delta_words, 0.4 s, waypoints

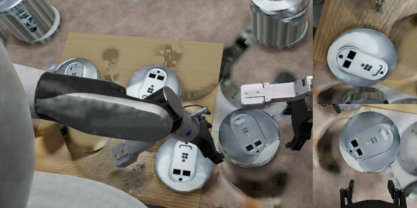R 147 802 295, -25 97 2, 6 0 100, 69. L -20 805 275, 33 94 10, -30 0 95, 68. Camera 869, -16 89 42, 98 18 0

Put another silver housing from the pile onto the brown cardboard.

R left 9 down 37 tipaway 0 L right 8 down 35 tipaway 0 open 1
